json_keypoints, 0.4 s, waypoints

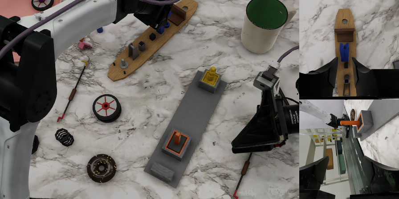R 173 -143 109, -7 98 -21, 14 -20 -97, 87. L 524 25 76, 55 -47 -70, -65 -76 -1, 33. Camera 1 -1 697, 41 6 -91, 4 -100 -5
{"right": {"points": [181.8, -260.2, 133.4, 165.6, -132.7, 160.5, 180.4, -153.6, 56.6]}, "left": {"points": [458.4, 80.5, 159.9, 506.7, 4.4, 76.3, 541.5, 44.8, 76.6]}}

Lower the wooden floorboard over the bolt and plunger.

{"right": {"points": [181.9, -260.2, 133.3, 165.8, -132.7, 160.6, 180.3, -153.5, 56.6]}, "left": {"points": [465.4, 78.3, 128.5, 513.1, 2.7, 44.0, 547.7, 43.6, 44.0]}}
